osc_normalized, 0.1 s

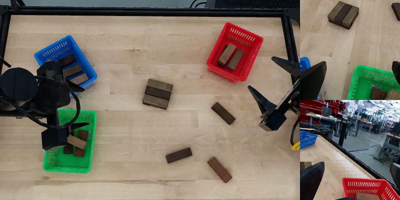R 100 -256 173, 66 75 -4, 73 -64 22, 80. L 41 160 119, 13 -71 -70, -98 -19 1, 80. Camera -118 16 708, 29 -3 -96, -1 -100 3

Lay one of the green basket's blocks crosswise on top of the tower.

[0.000, 0.000, 0.000, 0.000, 0.000, 0.000, -1.00, -0.061, 0.012, -0.034, 0.141, 0.008, -0.059, -1.00]
